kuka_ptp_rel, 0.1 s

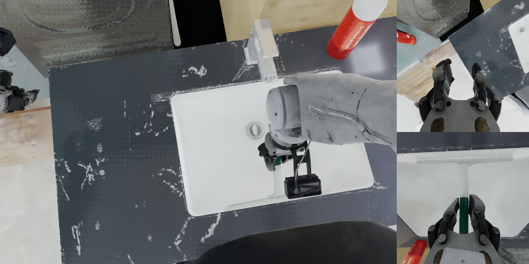R joints 41 -88 -77 -98 -89 -16 -35, 349 -166 16, -20 1 -98, 1 100 1, 22. L joints 12 -25 -27 -90 6 -8 -68, 528 331 199, 43 -26 -86, -50 -87 1, 44. Camera 188 41 928, 27 -4 -96, -16 -99 0

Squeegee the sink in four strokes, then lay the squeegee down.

R: PTP_REL {A1 -1.04, A2 -0.06, A3 -0.08, A4 0.40, A5 0.01, A6 0.09, A7 0.69}
R: GRIP(0.0)
L: GRIP(44.8)
